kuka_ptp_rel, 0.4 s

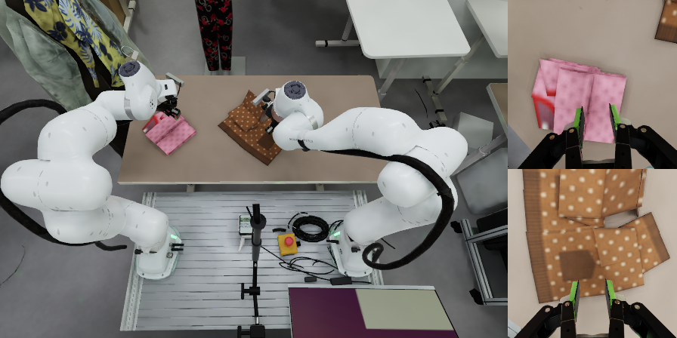R joints 23 -8 18 -140 -2 147 -4, 421 -85 103, 24 12 -96, 72 -69 9, 40. L joints -16 -19 13 -145 -2 139 27, 473 348 124, 21 -13 -97, -48 -88 1, 39. Camera -258 16 1129, 43 -1 -90, -1 -100 1

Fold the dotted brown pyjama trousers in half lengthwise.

R: PTP_REL {A1 2.24, A2 7.71, A3 3.24, A4 8.56, A5 -2.10, A6 -8.11, A7 5.54}
R: GRIP(39.3)
L: PTP_REL {A1 2.92, A2 2.22, A3 2.76, A4 3.91, A5 2.83, A6 -6.77, A7 2.90}
L: GRIP(39.5)
